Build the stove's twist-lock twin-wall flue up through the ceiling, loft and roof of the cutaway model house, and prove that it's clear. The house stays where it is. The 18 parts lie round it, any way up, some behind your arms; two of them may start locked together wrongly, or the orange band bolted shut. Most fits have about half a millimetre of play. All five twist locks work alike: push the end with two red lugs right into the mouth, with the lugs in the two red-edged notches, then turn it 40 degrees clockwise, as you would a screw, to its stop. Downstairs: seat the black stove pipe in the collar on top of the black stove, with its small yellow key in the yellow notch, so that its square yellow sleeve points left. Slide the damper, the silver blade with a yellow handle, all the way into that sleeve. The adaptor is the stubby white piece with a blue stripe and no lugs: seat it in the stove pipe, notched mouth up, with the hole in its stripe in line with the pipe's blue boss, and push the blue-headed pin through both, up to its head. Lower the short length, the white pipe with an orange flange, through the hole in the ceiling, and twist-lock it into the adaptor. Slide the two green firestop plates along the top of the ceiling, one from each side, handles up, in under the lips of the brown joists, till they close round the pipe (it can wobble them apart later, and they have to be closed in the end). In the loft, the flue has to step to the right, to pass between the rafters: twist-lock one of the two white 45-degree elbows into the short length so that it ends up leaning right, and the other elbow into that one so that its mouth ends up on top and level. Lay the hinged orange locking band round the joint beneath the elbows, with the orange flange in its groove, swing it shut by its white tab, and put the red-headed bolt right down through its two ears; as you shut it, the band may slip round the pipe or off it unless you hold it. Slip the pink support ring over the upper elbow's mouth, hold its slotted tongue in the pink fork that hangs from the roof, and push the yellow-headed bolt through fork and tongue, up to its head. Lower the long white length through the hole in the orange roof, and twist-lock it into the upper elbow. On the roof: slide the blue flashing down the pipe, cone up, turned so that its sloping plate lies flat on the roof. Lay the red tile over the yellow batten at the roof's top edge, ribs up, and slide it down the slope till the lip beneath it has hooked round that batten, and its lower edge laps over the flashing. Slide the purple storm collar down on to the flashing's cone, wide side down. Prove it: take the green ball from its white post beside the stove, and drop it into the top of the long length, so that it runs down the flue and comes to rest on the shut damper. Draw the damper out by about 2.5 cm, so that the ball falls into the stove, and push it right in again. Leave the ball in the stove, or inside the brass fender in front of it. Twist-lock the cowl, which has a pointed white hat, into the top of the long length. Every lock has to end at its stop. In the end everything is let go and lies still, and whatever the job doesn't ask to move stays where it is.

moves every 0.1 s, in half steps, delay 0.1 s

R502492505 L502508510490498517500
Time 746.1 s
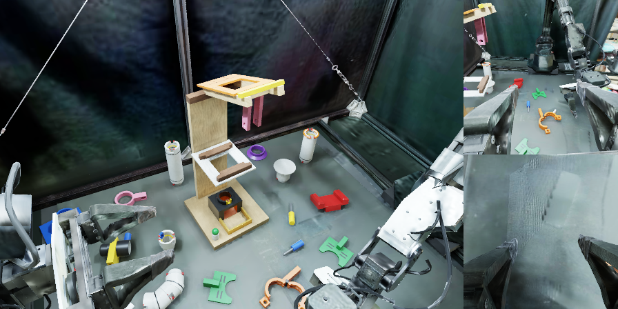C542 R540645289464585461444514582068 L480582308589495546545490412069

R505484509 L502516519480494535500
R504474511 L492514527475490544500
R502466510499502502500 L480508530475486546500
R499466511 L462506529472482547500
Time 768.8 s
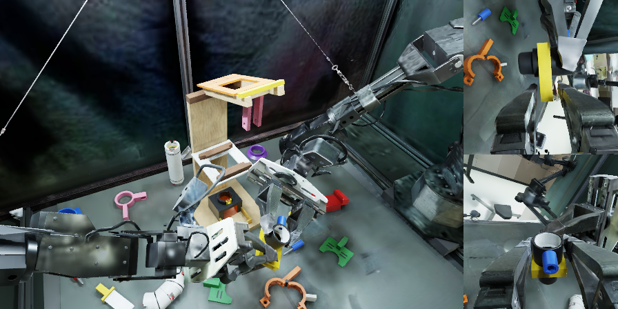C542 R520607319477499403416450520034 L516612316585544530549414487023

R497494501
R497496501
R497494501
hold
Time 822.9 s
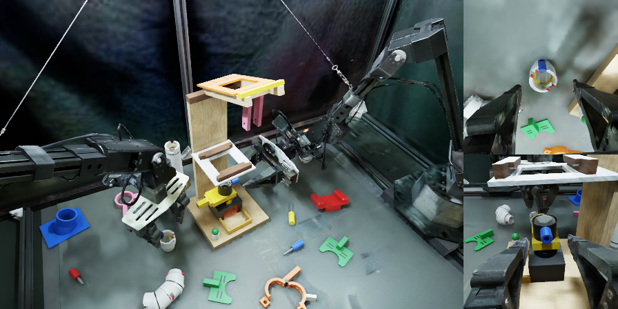C542 R504633375416503446446500584044 L467647348500600501551499586061

L490522493
L492522494
L492524494
L491522496
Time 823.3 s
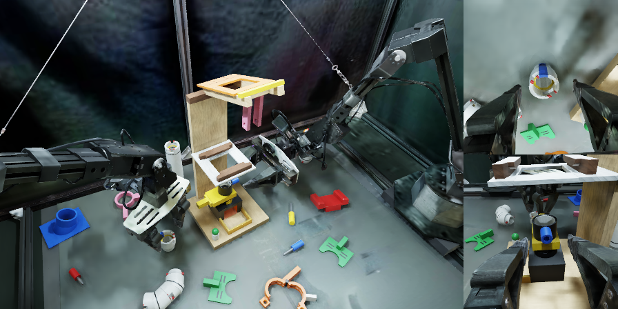C542 R504633375416503446446500584044 L467650348500600501551499586061

L492516494
L492510494
L492506494
L492506494
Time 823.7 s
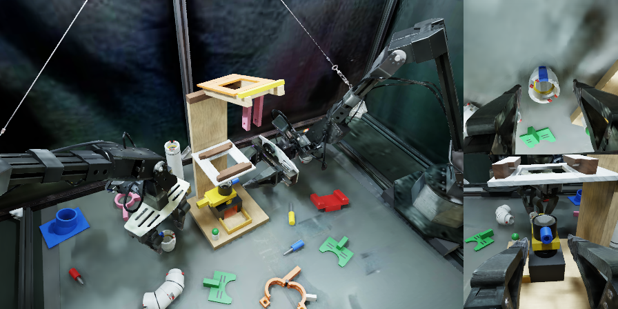C542 R504633375416503446446500584044 L467651348500600501551499586061

L492506494
L492506494
L493504497
L495502497
hold
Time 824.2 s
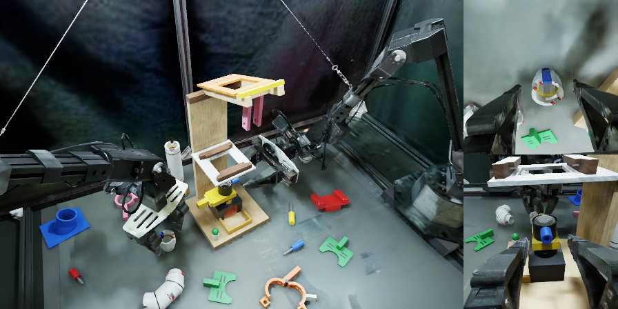C542 R504633375416503446446500584044 L466652348499600500551500586061

hold
hold
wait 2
L502498501500500500460
L500500500500500500460
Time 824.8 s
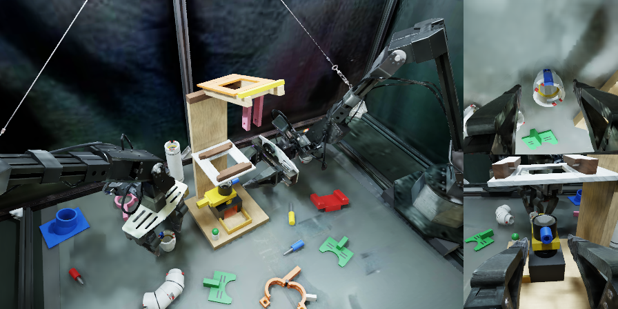C542 R504633375416503446446500584044 L465652348499600500551500586048

L502500501500500500460
L502500501500500500467
L500498500500500500467
L500500500500500500467
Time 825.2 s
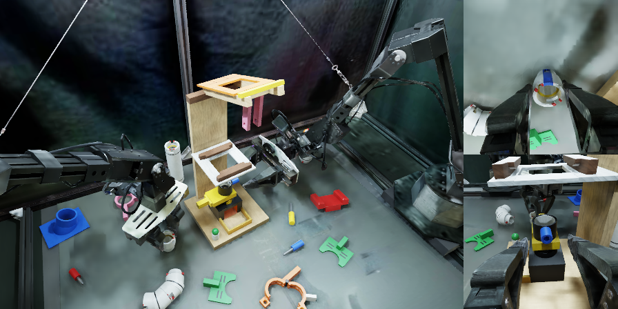C542 R504633375416503446446500584044 L465652348499600500551500586034

hold
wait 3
R496496489499502502511 L503478499
R493492481498502504511 L501456498500502500490
R489490471499504506506 L529422485505524494490
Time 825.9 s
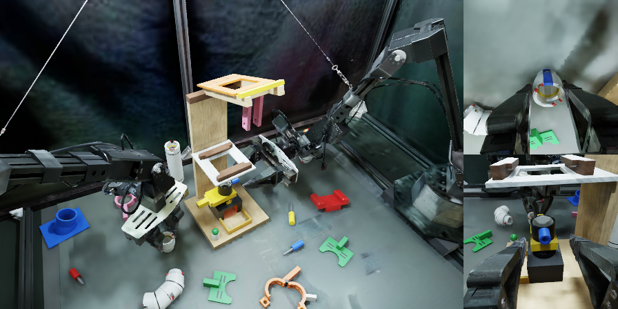C542 R504632375415502448448500585053 L465650347498600498550502586034

R491486463499504506500 L554398470508544486490
R491484463499504506500 L573390452510558483490
R491482467498504508500 L576390445510560483490
R492484470500504509500 L570394438510560483490
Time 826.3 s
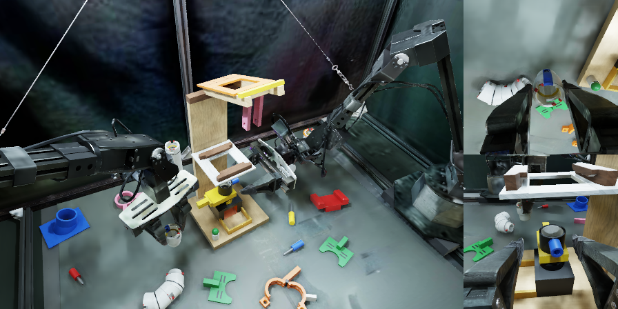C542 R502631370413499450450498587054 L474634340506600501573495568034

R495482469500504509500 L567394436510560483490
R495484467499504506500 L562398436510558483490
R495482467499504506500 L559404435509556484490
R498482466499504506500 L549416441509550484490
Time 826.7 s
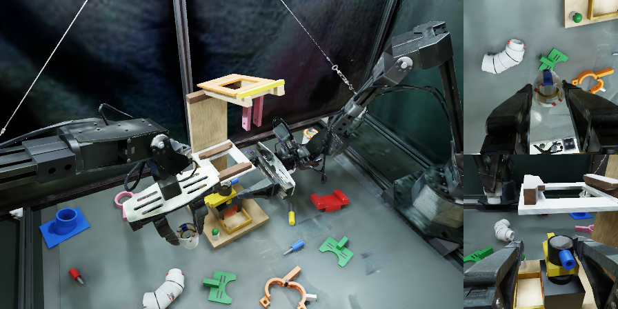C542 R500629366412495453453496588054 L484618329515599502591485538034

R499484464501504507500 L543424445508546486490
R498484466501506507500 L536436455508538488490
R499484464499506506500 L530444459507534490490
R500484461499508506500 L527452466507528490490
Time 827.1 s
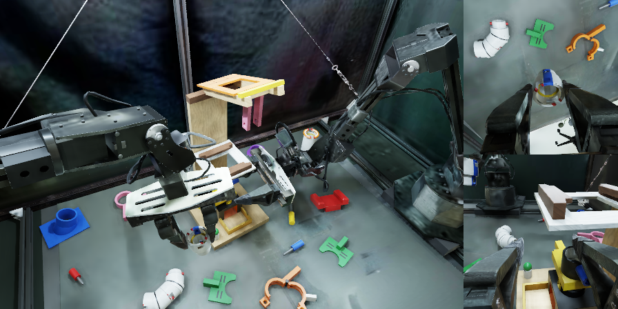C542 R499626360410492456457494590054 L489609320521598501597479515034

R501484459501508507500 L522458471507524490490
R503484464502508505500 L520462476506520492490
R504486471500506504500 L518466480503518493490
R506490477500506504500 L513476486503512495490
